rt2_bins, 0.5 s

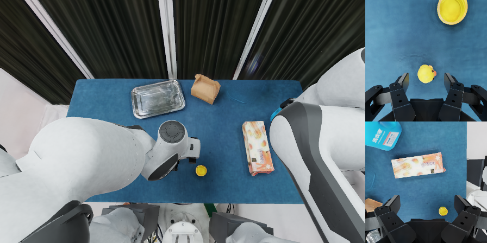R 332 -245 326, 2 -1 -100, -100 -1 -2, 85. L 287 66 49, -1 1 -100, -100 -2 1, 58. Camera 124 14 867, 37 5 -93, 11 -99 -1

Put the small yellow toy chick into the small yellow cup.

0 128 128 128 128 128 128 0 128 128 118 128 128 128 81
